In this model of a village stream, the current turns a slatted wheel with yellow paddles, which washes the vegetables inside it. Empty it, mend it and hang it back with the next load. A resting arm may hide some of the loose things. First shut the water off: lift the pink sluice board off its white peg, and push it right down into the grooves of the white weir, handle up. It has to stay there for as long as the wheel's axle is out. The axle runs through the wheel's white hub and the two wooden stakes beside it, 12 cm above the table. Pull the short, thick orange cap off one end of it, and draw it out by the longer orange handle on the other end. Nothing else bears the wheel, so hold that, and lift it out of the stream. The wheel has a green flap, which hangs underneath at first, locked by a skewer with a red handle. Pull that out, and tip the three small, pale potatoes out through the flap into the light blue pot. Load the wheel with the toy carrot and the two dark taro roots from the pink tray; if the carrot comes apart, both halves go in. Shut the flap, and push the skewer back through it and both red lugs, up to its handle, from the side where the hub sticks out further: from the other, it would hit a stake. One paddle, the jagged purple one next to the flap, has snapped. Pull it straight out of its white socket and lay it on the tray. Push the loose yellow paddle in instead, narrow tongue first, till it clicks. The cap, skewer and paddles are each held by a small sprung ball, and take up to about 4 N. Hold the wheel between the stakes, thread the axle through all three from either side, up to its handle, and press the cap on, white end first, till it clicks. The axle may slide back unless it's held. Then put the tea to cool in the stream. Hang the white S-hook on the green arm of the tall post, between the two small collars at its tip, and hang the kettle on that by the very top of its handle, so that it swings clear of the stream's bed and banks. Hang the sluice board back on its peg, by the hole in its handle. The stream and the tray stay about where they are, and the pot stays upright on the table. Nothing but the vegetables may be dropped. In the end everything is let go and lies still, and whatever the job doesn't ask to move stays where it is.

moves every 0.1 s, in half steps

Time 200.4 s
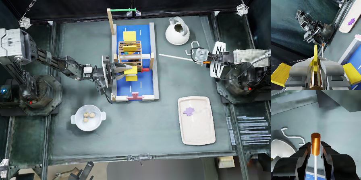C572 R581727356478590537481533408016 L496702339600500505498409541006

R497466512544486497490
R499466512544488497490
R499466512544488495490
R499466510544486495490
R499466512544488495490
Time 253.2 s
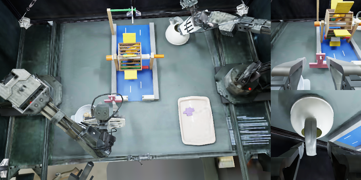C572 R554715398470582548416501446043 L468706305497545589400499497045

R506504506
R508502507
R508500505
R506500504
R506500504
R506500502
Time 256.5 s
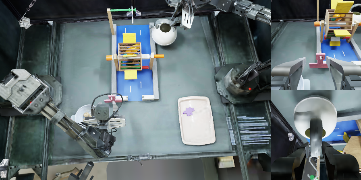C572 R538703394446583513485505401022 L468706305497545589400499497045

R432494497504466502490
R418498496504472504490
R432496493504480504490
R428498491504490504490
R420498496506496504490
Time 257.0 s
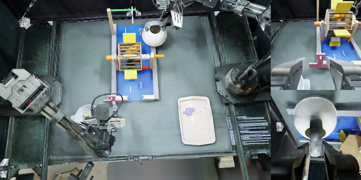C572 R525705395445583507501508400021 L468706305497545589400499497045

R434498495506498502490
R430494495506498504490
R428494497506500504490
R440492498
R444492496
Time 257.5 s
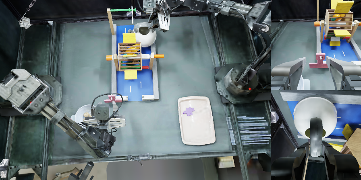C572 R513707394445583509501512401021 L468706305497545589400499497045

R450492498
R450490498
R462488497
R466486496502498504490
R470486498
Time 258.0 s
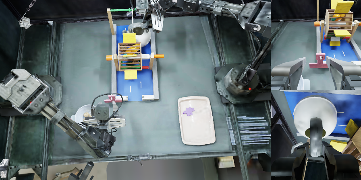C572 R507708395445583510502513401021 L468706305497545589400499497045

R470486498
R468486496
R470488494502500504490
R470488494
R472486494
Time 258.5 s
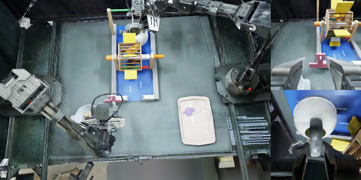C572 R503708395445583510502513401021 L468706305497545589400499497045

R478482494
R484484495
R486482497
R486482497
R486484497
R486484497
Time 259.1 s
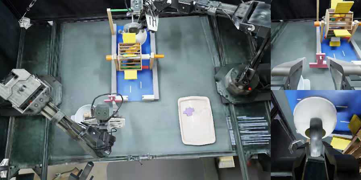C572 R502708395445583510502514401021 L468706305497545589400499497045

R488486495
R494492496
R496494500
hold
hold
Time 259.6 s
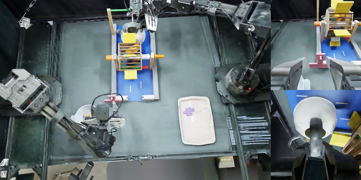C572 R500706394444582510502514401021 L468706305497545589400499497045

hold
hold
R503504508
R507506517496498500490
R508508529492500499490
R509508539488500497490
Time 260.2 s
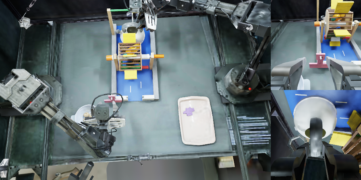C572 R500707395443582507503510401021 L468706305497545589400499497045

R509506545488502499490
R507504539488502499490
R506504530490500499490
R506506525492500499490
R506506525494500500490
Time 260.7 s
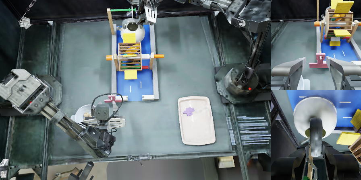C572 R500707401443582501502503400021 L468706305497545589400499497045

R506506523494500500490
R506508523
R507510521
R507508517
R507504511
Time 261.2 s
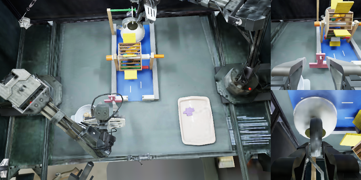C572 R500709403443582499502500400021 L468706305497545589400499497045

R505502510
R507502511
R507502511
R507500509
R506500506
R504500504
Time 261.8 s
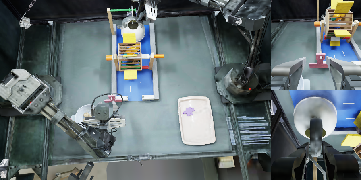C572 R501709404443582499502500400021 L468706305497545589400499497045

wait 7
R502506502
R502510502500498498490
R502512504
R502512502
R502510502
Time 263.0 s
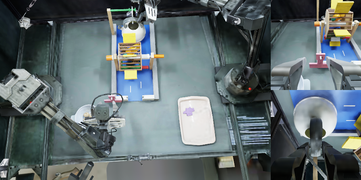C572 R501710405444583498503500400021 L468706305497545589400499497045

R500512502
R502510500
R504508498
R504508498
R504506498
R504506498
R504508498
R504506498
R504506498
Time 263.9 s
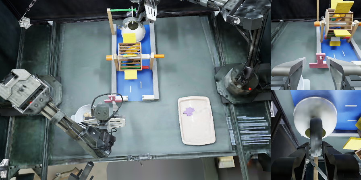C572 R501711405444582499503500400021 L468706305497545589400499497045

R502504498
hold
hold
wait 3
R500502498500498500522
R500500500500498500522
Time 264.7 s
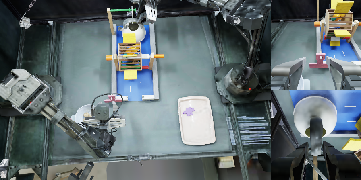C572 R501711405444583498504500400032 L468706305497545589400499497045

R500500500500500500517
hold
hold
hold
hold
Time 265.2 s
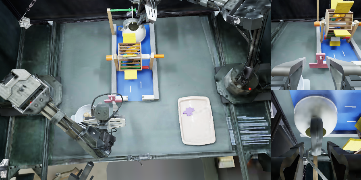C572 R501711405444583498504500400042 L468706305497545589400499497045

R512486501
R522470502
R530454500
R536442501
R548442499
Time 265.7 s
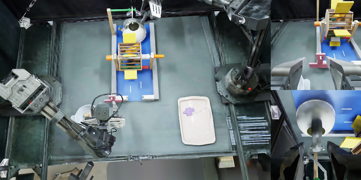C572 R506706405444583498504500400042 L468706305497545589400499497045

R558446500
R554456502
R540468499
R527478494
R519482493
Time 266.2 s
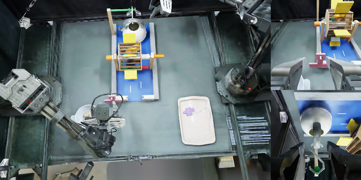C572 R516700406444583498503500400042 L468706305497545589400499497045

R516482495
R516484497
R516482497
R516484497
R512486497
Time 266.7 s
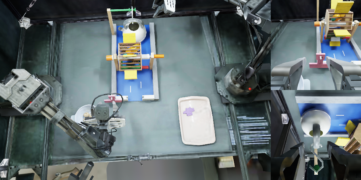C572 R519699406444583498503500400042 L468706305497545589400499497045

R506488498
R502490496
R500492496
R498490496
R498490496
